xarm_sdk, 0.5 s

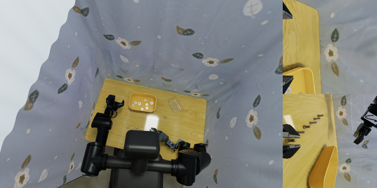R 238 -91 27, 57 80 -21, 82 -58 0, 15. L 458 219 161, 80 -15 -58, -18 -98 1, 107. Camera 64 6 1420, 34 1 -94, 8 -100 2
right.set_servo_cartesian([237.9, -91.5, 26.9, -179.3, -77.9, 54.0])
right.set_gripper_position(116)
left.set_servo_cartesian([457.6, 219.2, 161.3, 179.4, -54.7, -10.1])
left.set_gripper_position(850)

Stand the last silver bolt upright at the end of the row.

right.set_servo_cartesian([241.3, -105.6, 58.4, -187.6, -66.2, 63.7])
right.set_gripper_position(119)
